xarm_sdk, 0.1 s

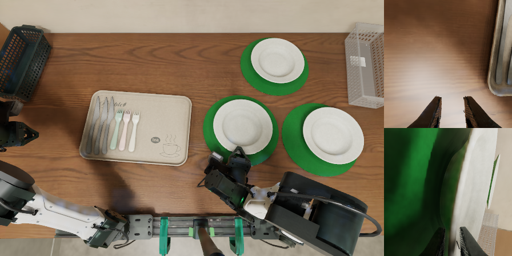R 240 -132 34, 88 -21 -42, 41 -9 91, 14. L 269 523 122, 27 -25 -93, 0 -97 26, 22. Camera 63 34 785, 33 -1 -95, 0 -100 1
right.set_servo_cartesian([240.0, -131.5, 33.9, 114.8, 0.2, 76.8])
right.set_gripper_position(132)
left.set_servo_cartesian([269.2, 523.2, 122.1, 164.6, -15.2, 4.3])
left.set_gripper_position(201)

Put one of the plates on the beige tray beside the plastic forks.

right.set_gripper_position(105)
left.set_servo_cartesian([269.4, 523.4, 122.0, 164.6, -15.3, 4.3])
left.set_gripper_position(195)
